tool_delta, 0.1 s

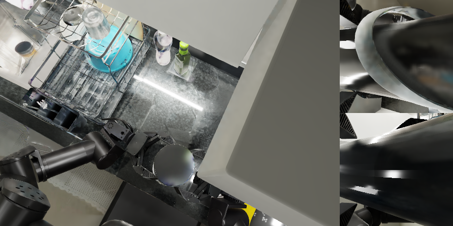R 26 752 32, -76 -57 30, -37 1 -93, 103. L 6 807 40, 78 -36 -51, 55 0 84, 103. Camera 1012, 0 97 25, 100 0 0

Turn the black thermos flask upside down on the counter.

R499500495501500501500 L499499495500501500500
